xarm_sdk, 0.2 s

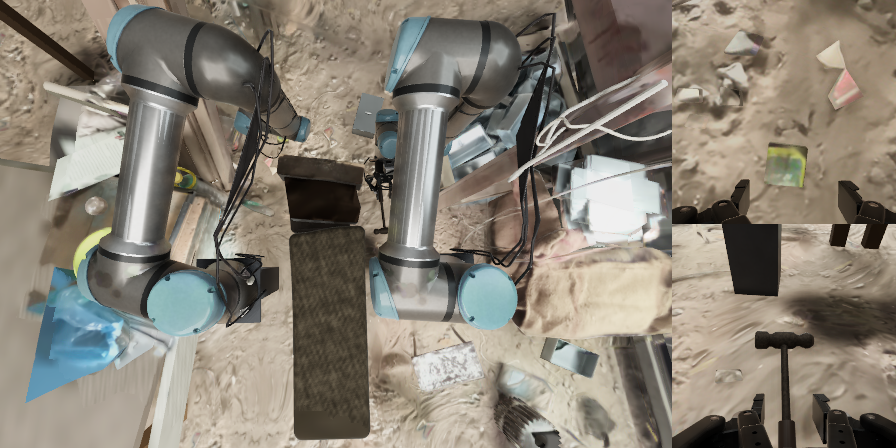R 311 -195 74, -70 -5 -71, -8 100 0, 44. L 587 214 84, -6 -1 -100, -13 99 0, 74. Camera 77 5 1206, 11 -1 -99, -2 -100 1
right.set_servo_cartesian([311.2, -194.7, 73.9, 179.7, -44.9, -175.4])
right.set_gripper_position(424)
left.set_servo_cartesian([587.1, 214.2, 84.4, 179.9, -3.2, -172.4])
left.set_gripper_position(718)

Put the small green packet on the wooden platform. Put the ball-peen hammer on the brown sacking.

right.set_servo_cartesian([309.6, -195.4, 69.7, 179.7, -45.1, -175.3])
right.set_gripper_position(421)
left.set_servo_cartesian([586.2, 215.1, 80.3, 180.0, -3.2, -172.2])
